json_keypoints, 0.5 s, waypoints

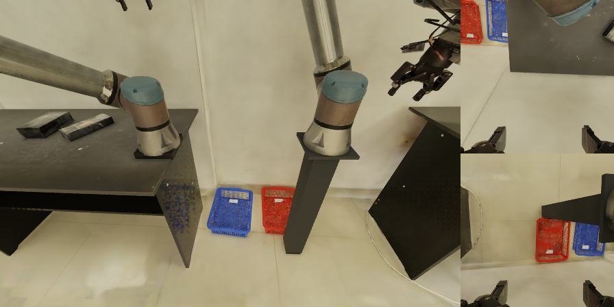R 91 -565 874, 17 19 -97, 5 98 20, 87. L 259 366 1154, 47 -1 -88, 0 100 -1, 87. Camera -566 1 1115, 80 5 -59, 4 -100 -3
{"right": {"points": [70.8, -587.7, 989.9, 88.8, -617.4, 863.1, 93.7, -512.2, 884.7]}, "left": {"points": [202.2, 366.5, 1260.2, 258.4, 419.5, 1153.8, 258.8, 312.3, 1154.7]}}

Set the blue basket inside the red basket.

{"right": {"points": [2.8, -539.5, 828.0, 6.1, -539.9, 696.6, 9.3, -441.7, 740.3]}}
